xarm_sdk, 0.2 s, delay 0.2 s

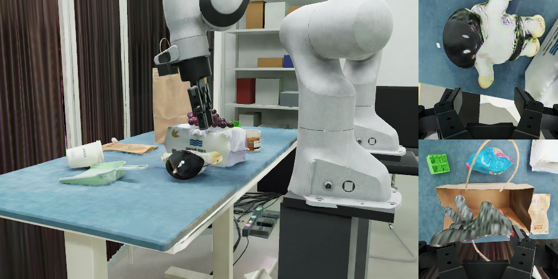R 582 -151 388, 0 0 -100, 0 100 0, 55. L 292 222 137, -19 -6 -98, 29 -96 0, 62. Camera -151 1079 279, 44 -88 -19, -89 -45 0
right.set_servo_cartesian([582.4, -151.3, 387.5, 179.7, 0.1, 179.8])
right.set_gripper_position(553)
left.set_servo_cartesian([291.9, 221.6, 137.0, 179.8, 11.7, 16.8])
left.set_gripper_position(618)

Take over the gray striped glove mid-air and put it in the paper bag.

right.set_servo_cartesian([581.1, -151.0, 334.2, 179.7, 0.1, 179.8])
right.set_gripper_position(162)
left.set_servo_cartesian([289.2, 221.3, 124.0, 180.2, 12.3, 17.4])
left.set_gripper_position(619)
